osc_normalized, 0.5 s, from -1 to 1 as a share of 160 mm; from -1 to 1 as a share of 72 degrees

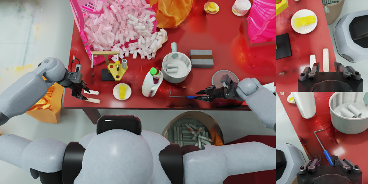R 381 -362 60, 19 57 -80, 87 -48 -14, 29. L 369 219 80, -6 -31 -95, -98 19 0, 40. Camera -39 -33 1208, 36 -1 -93, 0 -100 1

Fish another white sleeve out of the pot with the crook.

[0.049, -0.047, -0.037, -0.032, -0.088, 0.354, 0.23, 0.000, 0.000, 0.000, 0.000, 0.000, 0.000, 0.08]
